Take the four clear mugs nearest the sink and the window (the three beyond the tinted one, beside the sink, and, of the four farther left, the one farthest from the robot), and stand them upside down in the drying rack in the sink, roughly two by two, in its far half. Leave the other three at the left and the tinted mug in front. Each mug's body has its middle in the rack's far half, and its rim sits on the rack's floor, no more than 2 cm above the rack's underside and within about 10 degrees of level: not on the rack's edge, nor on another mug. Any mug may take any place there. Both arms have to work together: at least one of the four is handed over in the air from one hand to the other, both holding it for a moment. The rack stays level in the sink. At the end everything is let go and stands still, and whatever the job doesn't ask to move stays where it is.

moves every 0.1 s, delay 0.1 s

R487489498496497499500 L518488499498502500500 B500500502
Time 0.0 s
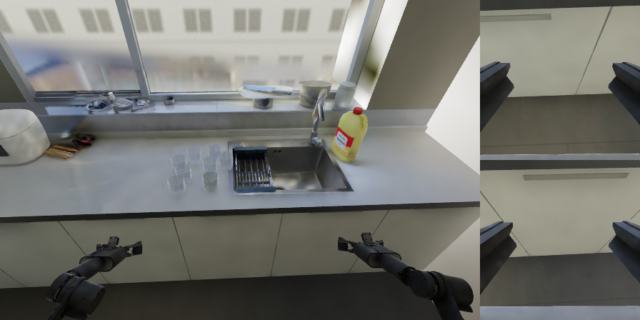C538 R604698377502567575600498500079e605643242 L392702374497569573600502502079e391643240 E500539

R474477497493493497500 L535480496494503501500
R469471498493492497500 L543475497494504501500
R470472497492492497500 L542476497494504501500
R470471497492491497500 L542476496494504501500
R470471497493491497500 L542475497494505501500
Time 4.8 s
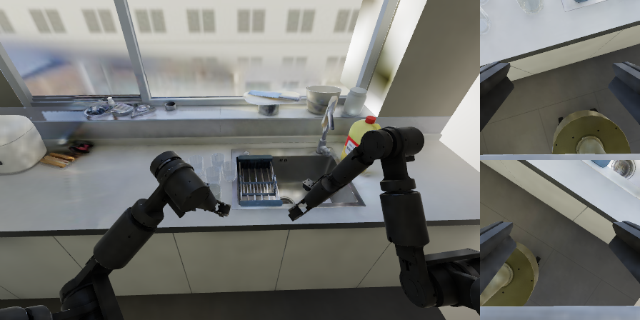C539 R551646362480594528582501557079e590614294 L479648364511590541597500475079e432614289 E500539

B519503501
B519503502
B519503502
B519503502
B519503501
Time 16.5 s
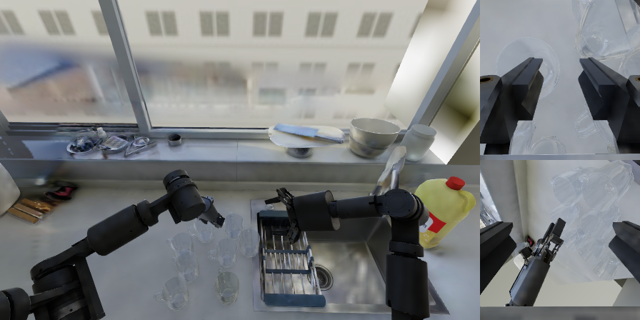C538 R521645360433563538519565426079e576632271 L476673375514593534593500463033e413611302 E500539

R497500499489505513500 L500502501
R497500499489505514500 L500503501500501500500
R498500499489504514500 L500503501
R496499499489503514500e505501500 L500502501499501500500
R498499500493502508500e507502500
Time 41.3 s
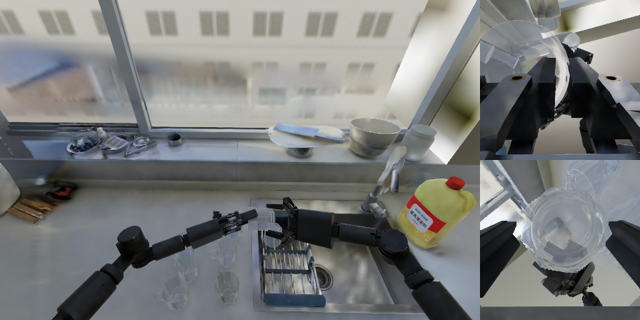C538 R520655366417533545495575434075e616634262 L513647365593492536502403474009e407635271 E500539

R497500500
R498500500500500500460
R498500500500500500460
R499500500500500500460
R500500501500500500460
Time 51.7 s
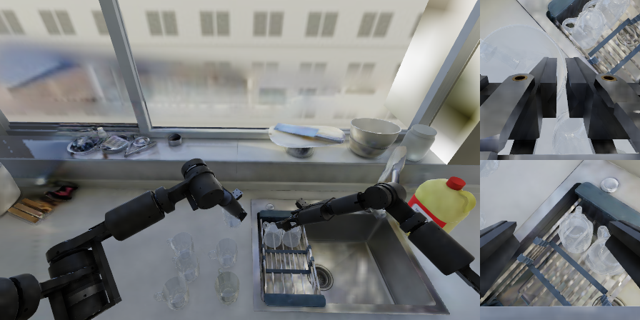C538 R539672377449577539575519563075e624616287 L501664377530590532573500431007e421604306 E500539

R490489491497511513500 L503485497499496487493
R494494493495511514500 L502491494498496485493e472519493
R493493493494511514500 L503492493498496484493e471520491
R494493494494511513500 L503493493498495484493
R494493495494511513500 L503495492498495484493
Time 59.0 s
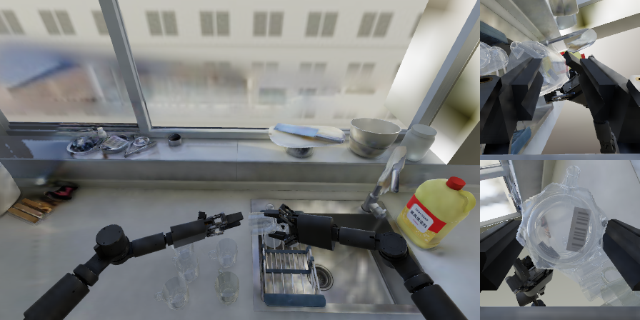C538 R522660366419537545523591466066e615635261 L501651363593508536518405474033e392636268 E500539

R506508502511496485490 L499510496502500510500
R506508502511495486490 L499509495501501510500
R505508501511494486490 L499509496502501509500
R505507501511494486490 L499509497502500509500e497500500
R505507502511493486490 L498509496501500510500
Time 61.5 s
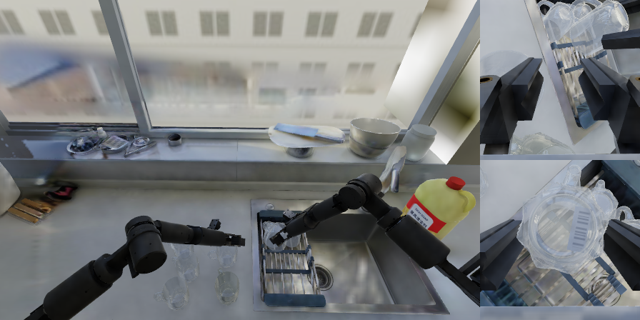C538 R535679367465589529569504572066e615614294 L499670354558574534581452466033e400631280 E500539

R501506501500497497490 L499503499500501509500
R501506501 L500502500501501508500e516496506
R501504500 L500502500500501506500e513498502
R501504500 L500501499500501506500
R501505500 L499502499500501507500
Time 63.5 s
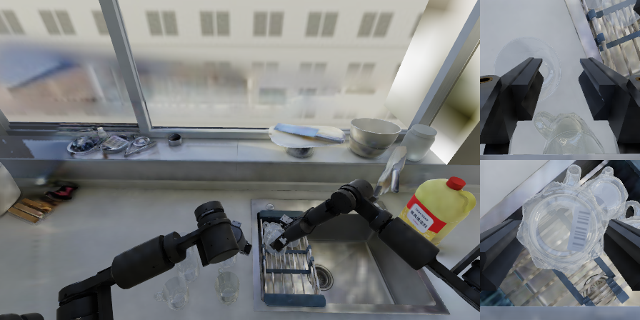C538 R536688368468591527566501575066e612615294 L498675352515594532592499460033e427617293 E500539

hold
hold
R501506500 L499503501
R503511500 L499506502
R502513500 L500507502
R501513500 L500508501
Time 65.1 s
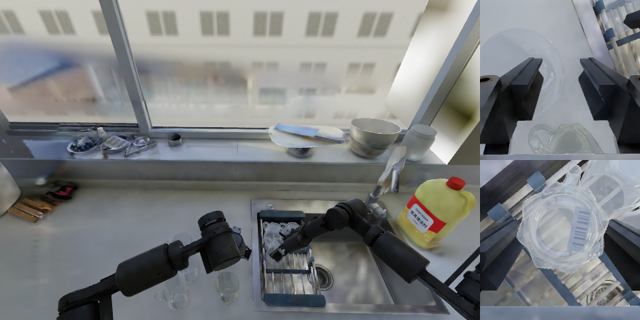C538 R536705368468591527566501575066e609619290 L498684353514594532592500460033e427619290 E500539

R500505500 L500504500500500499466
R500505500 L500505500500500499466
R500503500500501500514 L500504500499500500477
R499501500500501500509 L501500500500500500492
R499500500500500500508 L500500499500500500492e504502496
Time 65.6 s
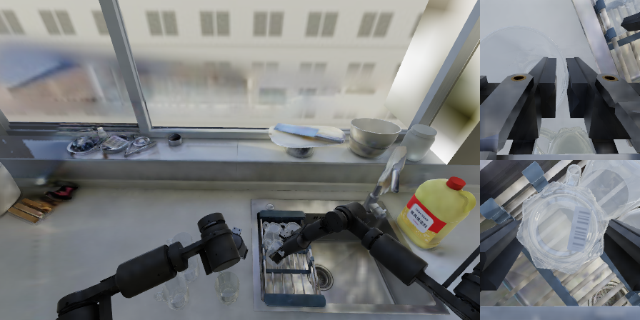C538 R536707368468591527566501575067e608619290 L498685353515594532591499460008e427620290 E500539

R500499500500500500505 L499501499500499500492
R501497500 L500498499
R501495500 L500494500
R500474500500500500505 L500484500
R500455500500500500505 L500475499
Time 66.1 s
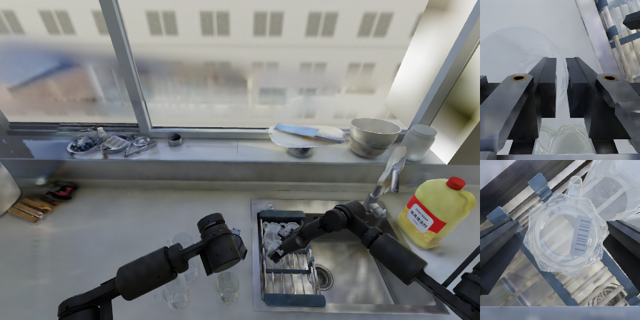C538 R535704368468591527566501575072e609619290 L498684352514594532592500461008e428620289 E500539

R496448498500503502505 L501471501
R493450493500506505500 L500471501
R488452487500509509500e508505493 L500471500
R485454484499513511500e505509489 L500471500
R483456482497514512500 L500471500e502486514
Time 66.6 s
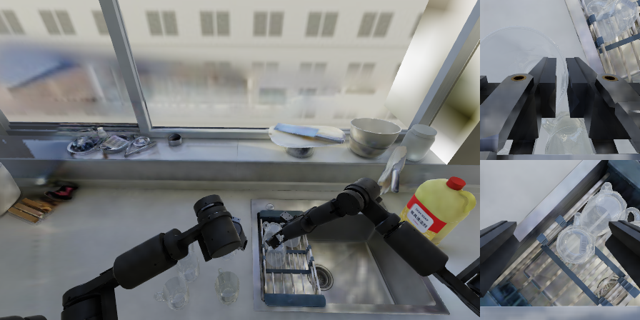C538 R531677364462587532574509566074e614617291 L497670352514594532592499461008e429616292 E500539

R483455483497513512500 L501471501e501484515
R489470489497513512500 L501478501500503495492
R494485495497513512500 L501486500500504489492
R497492496495513512500 L500489499500504486492
R497492496495513512500 L501490497499505486492e468512499
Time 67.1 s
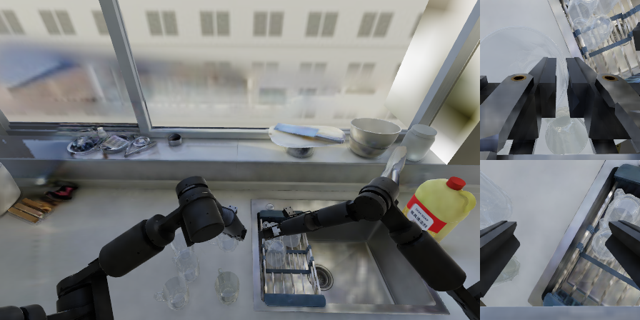C538 R525661358452579537584530545074e615622285 L498658352525592531590490457008e425615295 E500539

R497492497494513512500 L501491497500505487492e467511499
R497493497493513512500 L501491498501504487492
R497493497493512512500 L501491498500504486492
R497493496493512513500 L501491498500504486492
R497493497492512513500 L501492498501504486492
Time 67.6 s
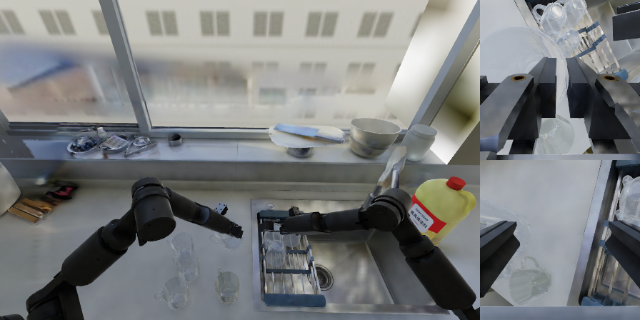C538 R523657357444572541582553519074e615627278 L499652351550582528580468450008e410622292 E500539

R497494497491511512500 L501493497501504486492e471511487
R497494497491510512500 L501493498501503486492e472510486
R497494497491510513500e502505489 L501493498502503486492
R498495497490510513500e503505490 L501494498502504486492
R499495498490509512500 L501494498501504486492
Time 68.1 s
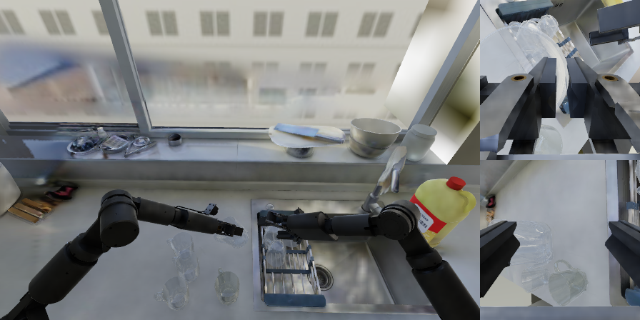C538 R521654356436564542568573493074e614631271 L500648350571565526566451443008e397628284 E500539

R498496498489509512500 L501494499501503486492
R498496498488509513500 L501494498502502486492
R498496498488508513500 L501495498502502486492
R498496498488507512500 L501496498502503486492
R498496498488507512500 L500495499502503486492
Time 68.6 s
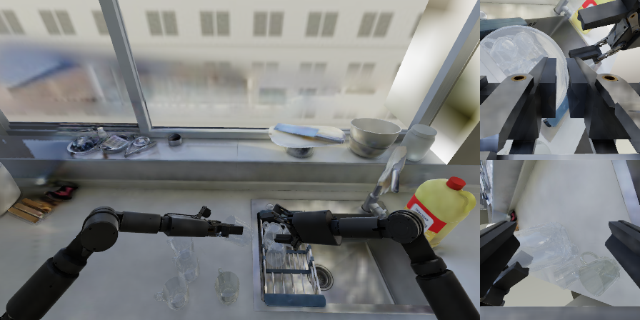C538 R521651355429558540547582467074e613634266 L500645349587544523548439437008e389633274 E500539

R498496498487506513500 L500494499502502486492
R498497498487505513500 L501495499502501486492
R498496498487505513500 L501495499502502485493
R498496498486505513500 L500495499502502485493
R499497498486504512500 L500495500501501486493
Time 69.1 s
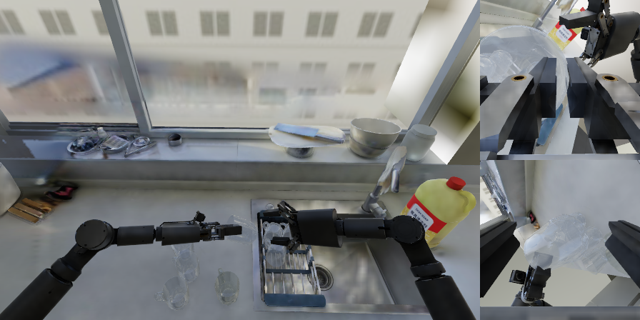C538 R520649355420549536523579443074e610636263 L500643349596519521528434431008e387635268 E500539

R499497498486503512500e499500500 L501494499502501485493
R498497499486503513500 L501495499502501485493
R498497499486502513500 L501494499502501485493
R498497498485501513500 L501493499502501485493
R499496499485501512500 L501494500502501485493
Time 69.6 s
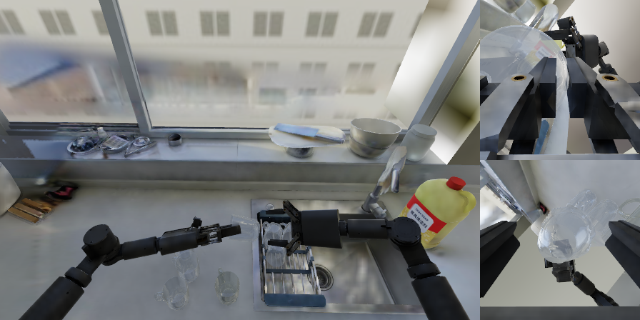C538 R519648354412538529502564423074e608636263 L500642348598493519509433427008e395637266 E500539

R499496499486500512500 L501493500503501485493
R499498499492500507500 L501495500502500491493
R499499500498500502500 L500496501
R500499500
hold
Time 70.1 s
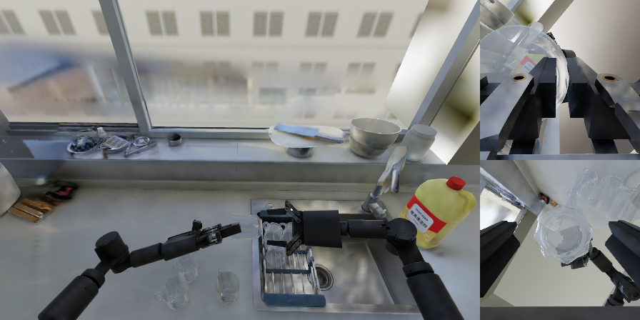C538 R519648353408530524494551414074e606636264 L500640348596477518499434425008e402635269 E500539

hold
R495500499
R490500498501500500500
R493500498
R494500499501499500500
R493500500
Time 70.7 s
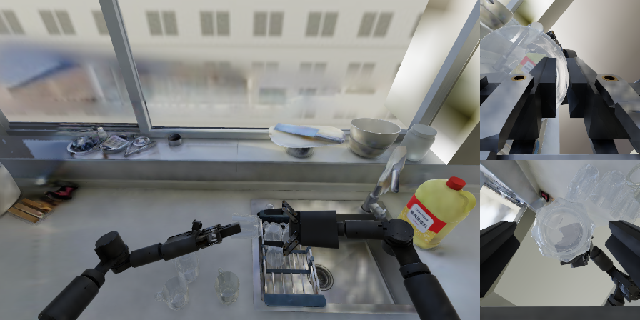C538 R516647353407529524494552415074e605636264 L500640348596477518499434425008e402635269 E500539

R493500500
R493500500
R493500500
R494500500
R495500500
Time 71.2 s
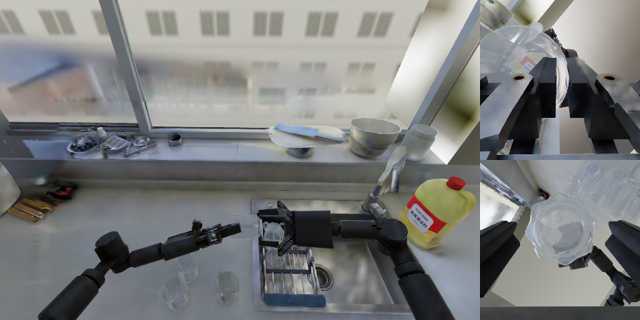C538 R513647352407529523495553415074e603636264 L500640348596477518499434425008e402635269 E500539

R496500500
R496500500
R496500500
R495500500
R496500500
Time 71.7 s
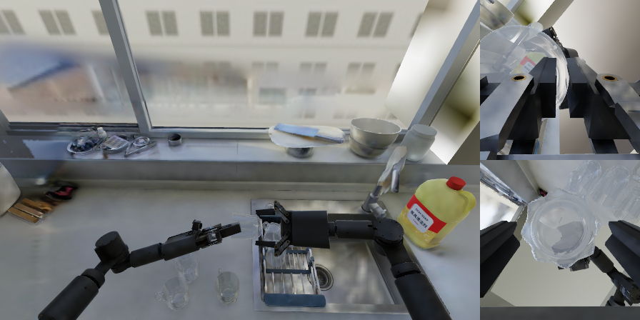C538 R511647352407529523495553415075e601636265 L500640348596477518499434425008e402635269 E500539

R497500501
R497500501
R496500500
R496500500
R496500500
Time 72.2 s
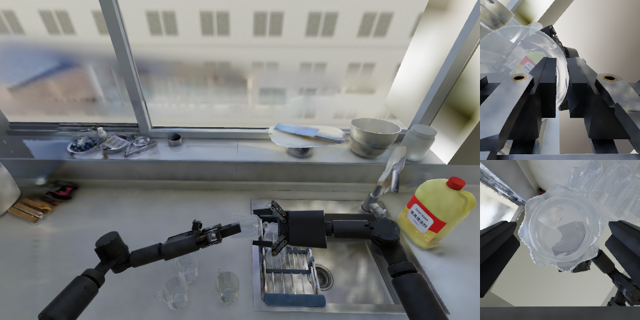C538 R508647353407529523495553415075e600636265 L500640348596477518499434425008e402635269 E500539

R496500500
R496500500
R498500500501500500460
R499500500501500500460
R500500500500500500460
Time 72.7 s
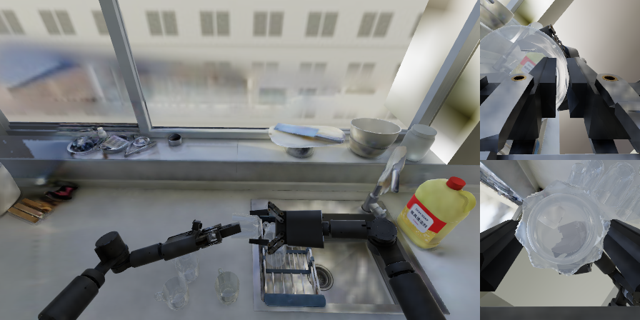C538 R507647353407529524495553415067e599636265 L500640348596477518499434425008e402635269 E500539

R500500500500500500460
R500500500500500500460
R500500500500500500460
L500500500500500500527
L500500500500500500527
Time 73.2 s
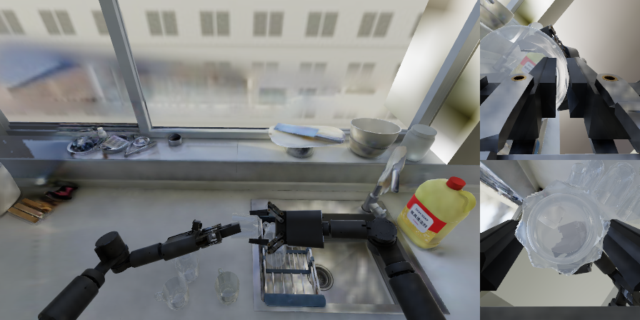C538 R507647353407529524495553415066e599636265 L500640348596477518499434424009e402635269 E500539

L500500500500500500525
L500501500500500501507
hold
hold
hold
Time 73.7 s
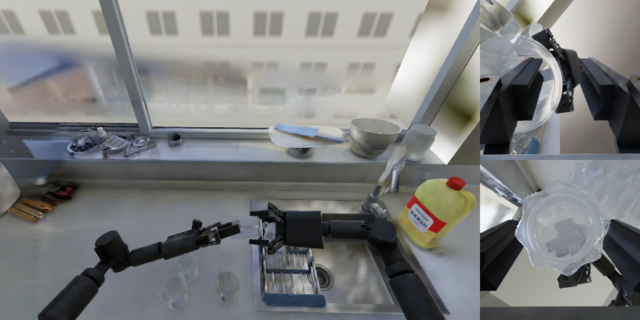C538 R507648353408530524495553415067e599636265 L500639348596477518499435424033e402635269 E500539

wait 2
R505500500 L495500500
R511500499 L489500500
R513500499 L487499501
R514502500 L487499501
R513504502506500495490 L492499500
R513506504512500490490 L497500500
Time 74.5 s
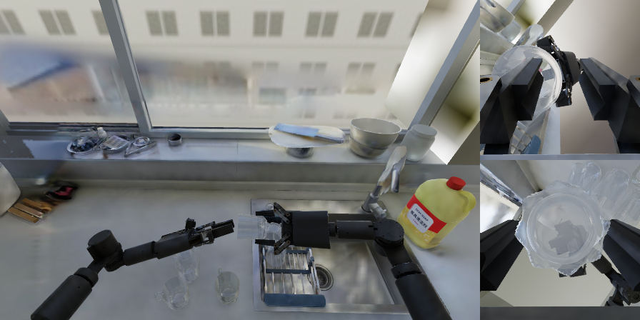C538 R512648353408530524496555416067e602636264 L495639349596478518499435424033e399635269 E500539

R512508504513499488490 L499500500
R512509504513499488490
R511508504513498489490 L499500500
R511508505513497489490 L499500500
R511509505513497488490 L499499500
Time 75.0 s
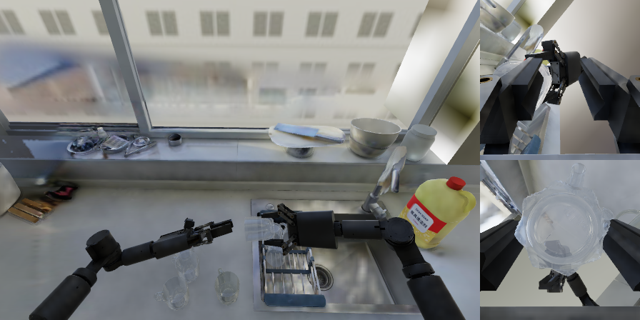C538 R518652355415542530512572432067e608636263 L495639349596477518499435424033e398635269 E500539

R512508505513497488490 L499499500
R512508504512496489490 L498500500
R512508504512495489490
R511508504512495488490
R511508505512495488490 L499499500
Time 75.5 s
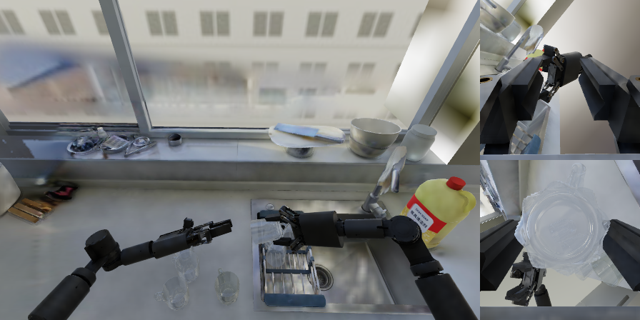C538 R524657357422552535533581452067e613635264 L494639349596478518499435424033e398635269 E500539

R511508505512494489490
R511508505511493489490 L499500500
R511508505511493489490 L499500500e494499501
R512508505511493489490 L498499500e494499501
R512508504510492489490
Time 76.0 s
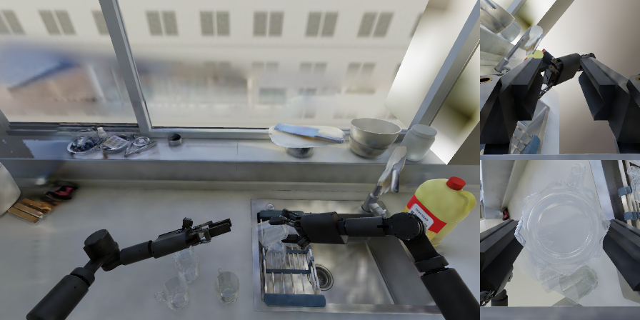C538 R530661359429560538555580476067e618632266 L494638349596477518499435424033e397635269 E500539

R511507505510491488490
R511507505510491489490 L499499500
R511508504510491489490
R512508504509491489490
R512508505508490489490
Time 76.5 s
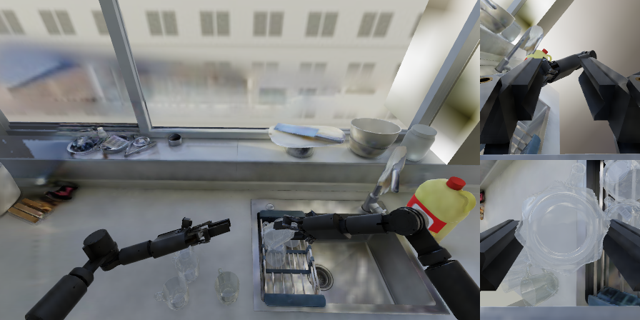C538 R535665361436567538573569501067e623629270 L493638349596477518499435424033e396635269 E500539

R511508505508490489490 L499499500
R511507505508489489490 L498499500
R511507504507489489490 L497499500
R511507504507489489490 L497498500
R511507505506488489490 L497498500
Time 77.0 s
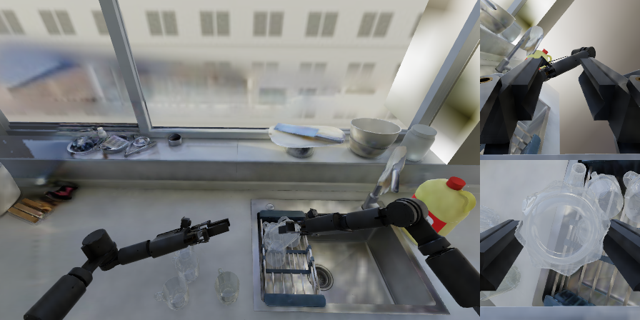C538 R541669363443574536582550526067e626625275 L492638349596477518499435424033e396635269 E500539

R512508505506488489490 L497498500
R511507505506488489490 L497498500
R511507504505488489490 L496497500
R510506504504488489490 L496497500
R511506505504488489490 L497498500
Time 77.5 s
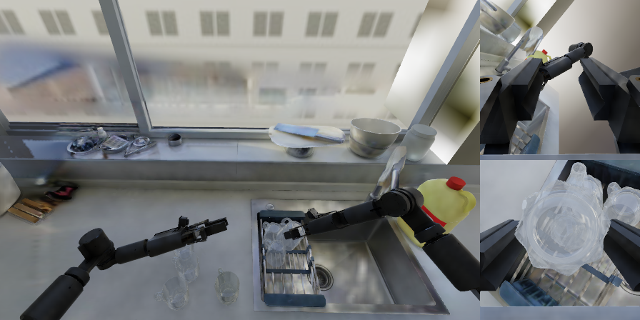C538 R547674365452582531581529550067e627620282 L491637349596478518499435424033e395635268 E500539

R510506505503487490490 L497498500
R509506504503487490490 L497498500
R509505504503487489490 L497498500
R509506504502487489490 L497498500
R508506504501487489490 L496498500
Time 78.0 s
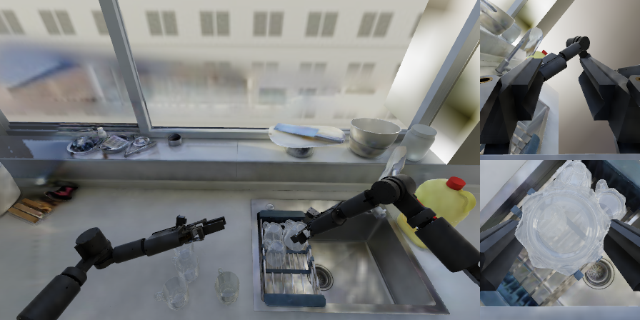C538 R553678367462589525570510570067e626614289 L489636349596478518499435424033e394635268 E500539

R507506504501486489490 L496498500
R505505503500489492490 L497498500
R504505503500493494490 L497498500
R502504502500496497490 L498498500
R501504501 L498498500
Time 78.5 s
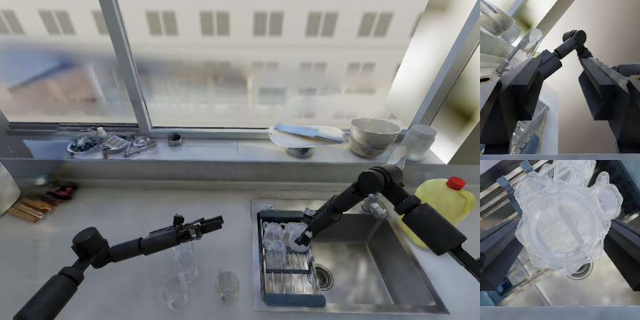C538 R556681368471594519556501583067e621610295 L488635349596478518499435424033e393635268 E500539

R501505500 L497498500
R501506500 L497499500
R501506501 L498499500
R501505501 L498498500
R500504500 L497498500
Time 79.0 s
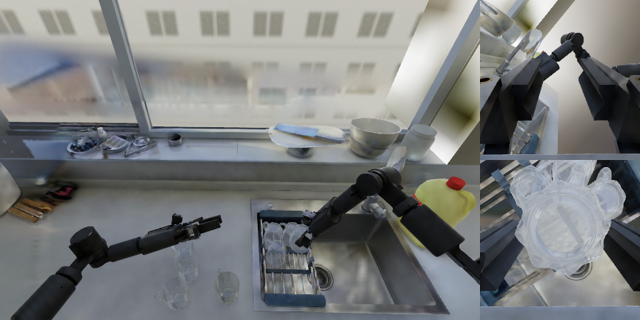C538 R556684368472594518555501583067e621610295 L487634349596478518499435424033e392635268 E500539

R500504500 L497498500
R500504500 L498498500
R500504500 L498498500
R500504500 L497498500
R500502500 L498499500
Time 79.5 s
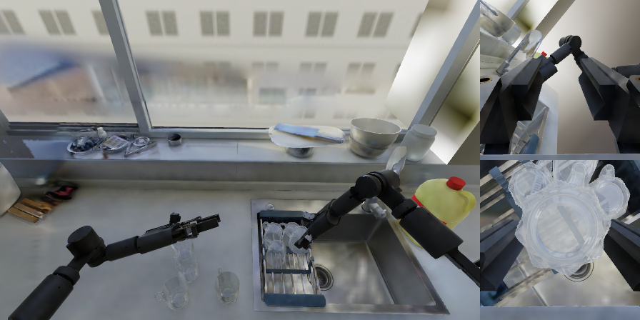C538 R556686368471594518555501583067e621611295 L485633349596478518499435424033e391635267 E500539

R500502500 L498499500
R500503501 L497498500
R500504501 L497497500
R500504500 L497497500
R500504500 L496498500
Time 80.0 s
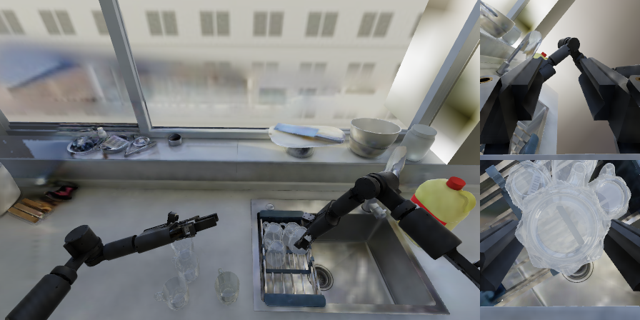C538 R556687368471594518555501583067e620611294 L484632349596478518499435424033e390635267 E500539

R500503500 L497498500
hold
hold
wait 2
R501505500
R501510500
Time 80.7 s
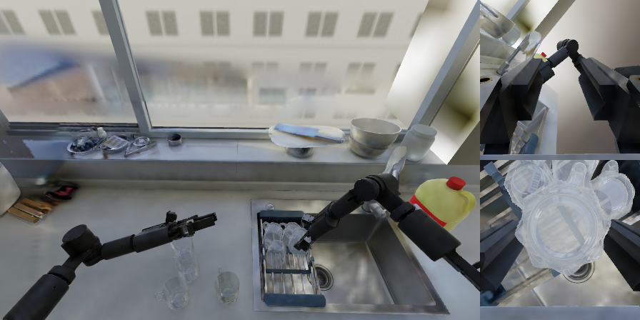C538 R556689368471594518555501583067e620612294 L483632349596477518499435424033e389635267 E500539

R501513500
R500513500
R500512500
R500512499
R500507500
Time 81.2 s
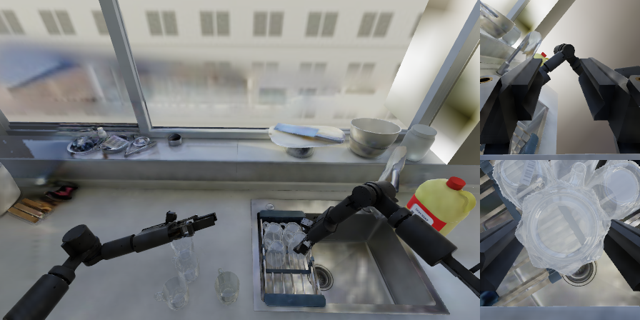C538 R556695368471594518555501583067e619614293 L483632349596478518499435424033e389635267 E500539

R500507500
R500509500
R500507500
R500507500
R500507500
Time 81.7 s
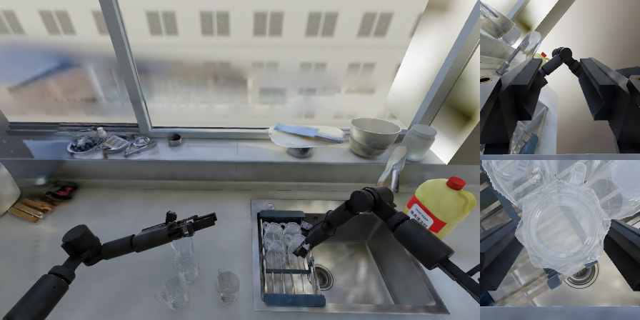C538 R556699368471594518555501583067e618615292 L483632349596478518499435424033e389635267 E500539

R499507500
R500506500
R500505500
R500505500
R500504500
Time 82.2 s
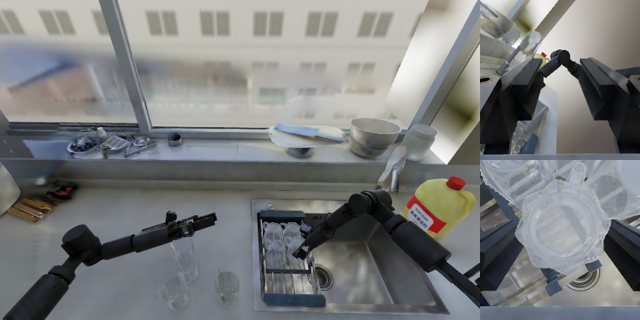C538 R556703368471594518555501583067e617615292 L483632349596478518499435424033e389635267 E500539

R500504500
R500504500
R500504500
R500504500
R500504500
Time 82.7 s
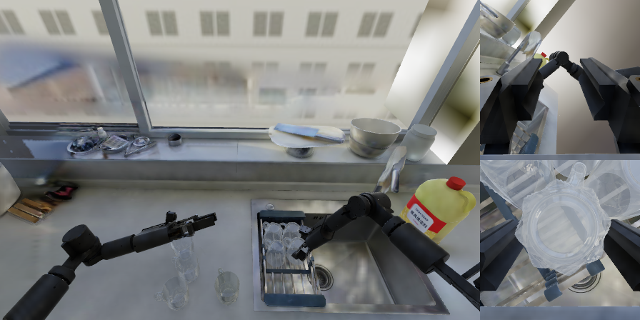C538 R556705368471594518555501583067e616616291 L483632349596477518499435424033e389635267 E500539

R500504500
R500504500
R500504500
R500504500
R499502500
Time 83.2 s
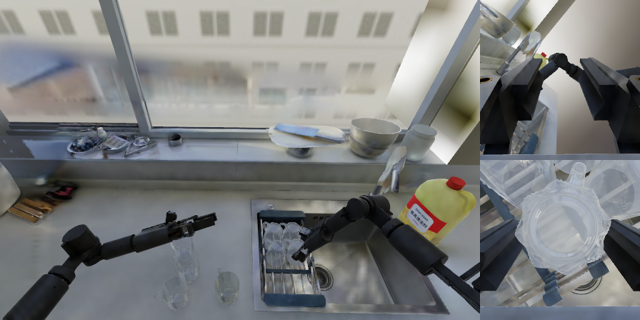C538 R556707368471594518555501583067e616616291 L483632349596477518499435424033e389635267 E500539

hold
hold
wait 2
R500500500500500500514
R501500500500500500508
R500500500500500500507
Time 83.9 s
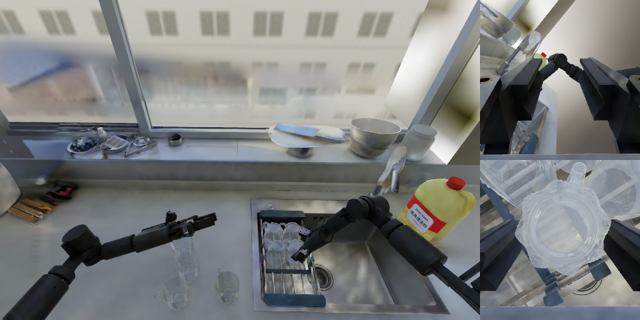C538 R556707368471594518555501583068e615617291 L483632349596477518499435424033e389635267 E500539

R500500500500500500505
hold
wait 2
R500487500500500500506
R500474500500500500506
R501459500500500500505
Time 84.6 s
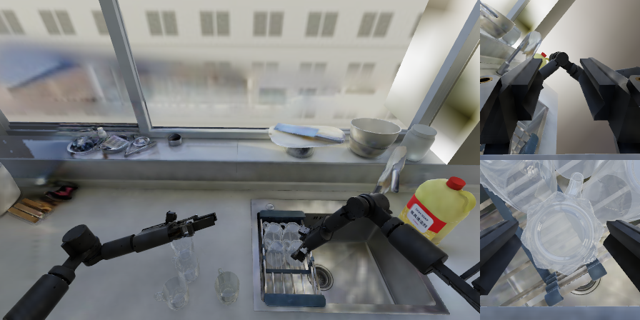C538 R556703368471594519555500583073e616616292 L483632349596477518499435424033e389635267 E500539

R503450500
R509447499
R515447498
R518448497
R518448497
